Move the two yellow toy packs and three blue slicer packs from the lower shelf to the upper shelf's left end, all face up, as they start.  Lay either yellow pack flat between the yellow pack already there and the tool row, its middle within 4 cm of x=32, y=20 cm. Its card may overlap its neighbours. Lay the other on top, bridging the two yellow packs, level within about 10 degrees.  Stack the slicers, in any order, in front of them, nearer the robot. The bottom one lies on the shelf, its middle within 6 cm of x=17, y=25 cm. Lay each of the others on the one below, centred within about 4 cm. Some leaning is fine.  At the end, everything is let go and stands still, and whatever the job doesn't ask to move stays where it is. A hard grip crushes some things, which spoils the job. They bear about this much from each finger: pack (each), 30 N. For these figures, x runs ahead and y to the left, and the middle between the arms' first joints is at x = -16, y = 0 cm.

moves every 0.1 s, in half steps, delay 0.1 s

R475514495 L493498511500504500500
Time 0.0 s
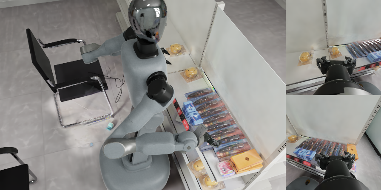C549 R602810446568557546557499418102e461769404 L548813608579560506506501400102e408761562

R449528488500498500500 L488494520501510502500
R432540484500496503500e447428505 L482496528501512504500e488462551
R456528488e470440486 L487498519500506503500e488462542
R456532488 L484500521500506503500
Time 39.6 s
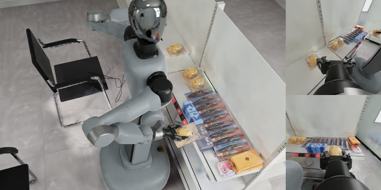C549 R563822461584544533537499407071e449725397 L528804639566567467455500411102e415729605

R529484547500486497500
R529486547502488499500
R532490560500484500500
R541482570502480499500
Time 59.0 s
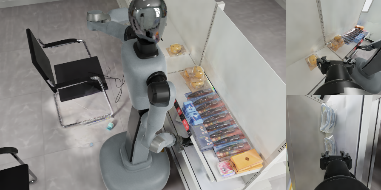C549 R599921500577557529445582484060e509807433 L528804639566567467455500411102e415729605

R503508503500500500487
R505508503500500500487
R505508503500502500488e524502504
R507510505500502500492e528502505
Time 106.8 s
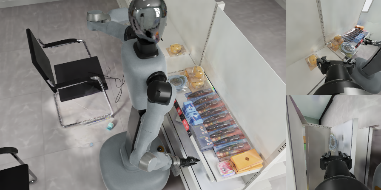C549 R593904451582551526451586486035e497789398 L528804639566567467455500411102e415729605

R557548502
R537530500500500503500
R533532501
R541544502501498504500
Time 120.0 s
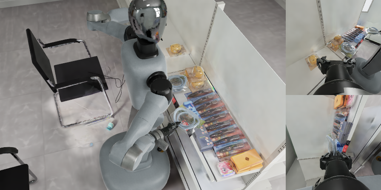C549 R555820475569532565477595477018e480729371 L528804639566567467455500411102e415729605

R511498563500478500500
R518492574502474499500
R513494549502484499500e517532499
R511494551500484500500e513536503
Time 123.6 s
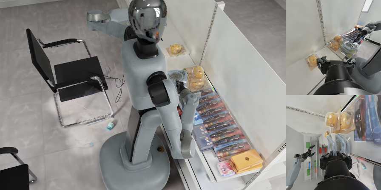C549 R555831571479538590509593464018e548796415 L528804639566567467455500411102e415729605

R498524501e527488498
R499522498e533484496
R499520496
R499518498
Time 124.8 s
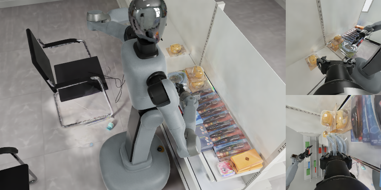C549 R555838572479537590510593464018e555794416 L528804639566567467455500411102e415729605

R499504498
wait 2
R499502498500500500518
R499502498500500500518
R500500500500500500513
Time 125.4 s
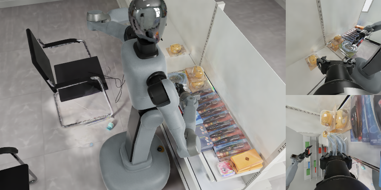C549 R555838572479538590509593464026e555794416 L528804639566567467455500411102e415729605

hold
hold
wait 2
R504496486
R507492471497500500500
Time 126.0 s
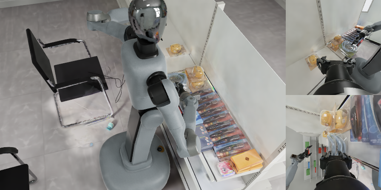C549 R555838572479538590509593464035e555794415 L528804639566567467455500411102e415729605

R510490463
R509486464497500500500
R510468453494500500500e517464455
R512450446e520454446
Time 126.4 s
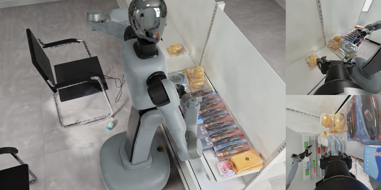C549 R557836564479540589509592461035e556790409 L528804639566567467455500411102e415729605

R515430443496500498500
R514424442493500498500
R510444468
R504476492
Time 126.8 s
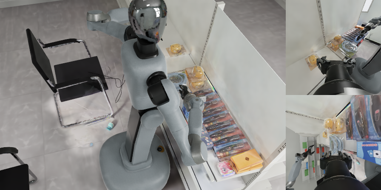C549 R559825553479544587509590457035e558781399 L528804639566567467455500411102e415729605

hold
hold
hold
hold
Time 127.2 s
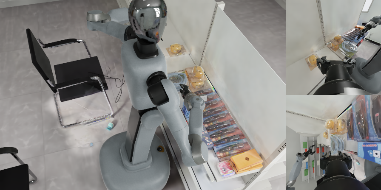C549 R559823552479544587510590457035e559780398 L528804639566567467455500411102e415729605

hold
hold
hold
hold
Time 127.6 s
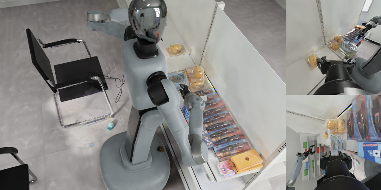C549 R559823552479544587510590457035e559780398 L528804639566567467455500411102e415729605

hold
hold
hold
hold
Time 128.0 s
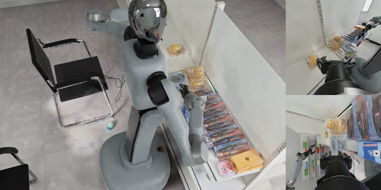C549 R559823552479544587510590457035e559780398 L528804639566567467455500411102e415729605

done
